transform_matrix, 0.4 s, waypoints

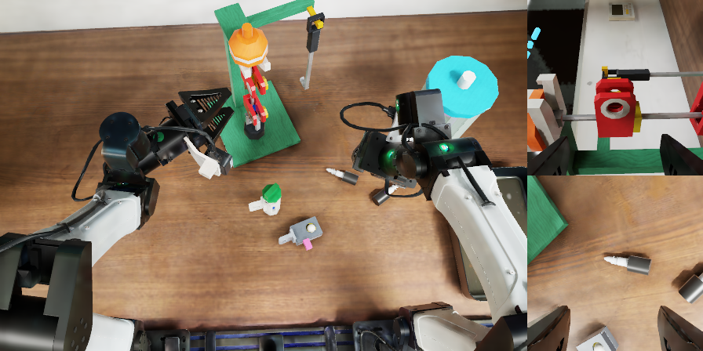R 307 -192 154, 40 20 -90, -27 -91 -32, 56. L 384 62 246, 57 -82 -1, 0 1 -100, 58. Camera -1 5 890, 36 0 -93, -4 -100 -1
right matrix: 0.878 -0.268 0.396 0.307 -0.368 -0.908 0.202 -0.192 0.305 -0.323 -0.896 0.154; gripper: 0.056
left matrix: -0.824 -0.005 0.567 0.384 -0.567 0.009 -0.823 0.062 -0.001 -1.000 -0.010 0.246; gripper: 0.058

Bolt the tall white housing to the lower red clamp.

right matrix: 0.674 -0.696 0.247 0.295 -0.703 -0.708 -0.075 -0.229 0.227 -0.123 -0.966 0.129
left matrix: -0.824 -0.004 0.567 0.384 -0.567 0.008 -0.824 0.062 -0.001 -1.000 -0.009 0.246; gripper: 0.059
